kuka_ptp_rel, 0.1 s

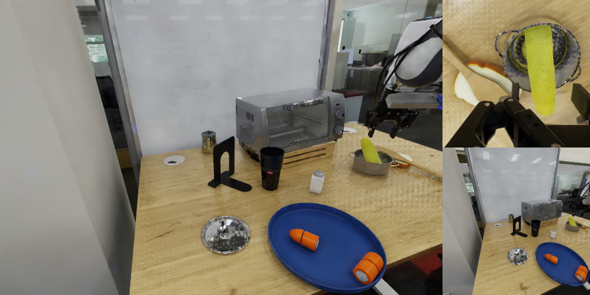R joints -31 1 -6 -139 -8 152 26, 424 -330 137, 11 -17 -98, 84 54 0, 62. Camera 291 528 422, 68 -61 -41, -68 -73 -4

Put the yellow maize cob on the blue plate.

PTP_REL {A1 -0.13, A2 1.72, A3 0.01, A4 -0.27, A5 0.51, A6 2.71, A7 -2.52}
GRIP(62.9)
